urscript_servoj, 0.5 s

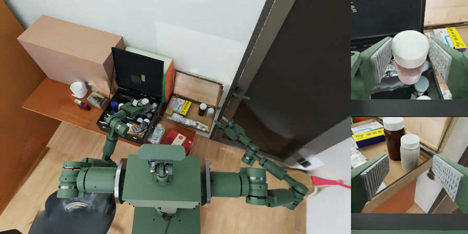R joints 108 -33 36 107 2 -17 -128, 518 -357 110, 76 44 -47, 50 -87 0, 59. L joints -103 -103 129 -127 11 90 -6, 563 170 235, 72 -39 -57, -48 -88 -1, 47. Camera -178 -44 1395, 48 0 -88, 3 -100 2
servoj([1.8778, -0.5774, 0.6356, 1.8594, 0.0406, -0.2881, -2.2358]) # right
rq_move(78) # right
servoj([-1.8006, -1.7940, 2.2542, -2.2128, 0.1899, 1.5793, -0.1005]) # left
rq_move(114) # left

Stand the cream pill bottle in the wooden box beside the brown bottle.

rq_move(75) # right
servoj([-1.8668, -1.9332, 2.3700, -1.8744, 0.1970, 1.3896, -0.1357]) # left
rq_move(160) # left
